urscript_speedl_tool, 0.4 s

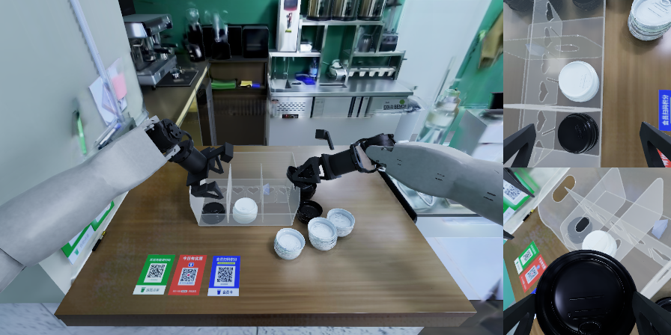R 142 426 557, -80 55 25, 55 49 68, 80. L -91 440 542, 52 82 21, 4 23 -97, 89. Base. Camera 635, 0 58 81, 100 0 0

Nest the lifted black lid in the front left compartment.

speedl(in_tool([-0.018, -0.092, 0.050, 0.28, 0.19, 0.18]), a=5) # right
rq_move(41) # right
speedl(in_tool([0.058, 0.053, -0.024, 0.08, 0.39, -0.01]), a=5) # left
rq_move(1) # left
set_base([0.000, 0.000, 0.000])
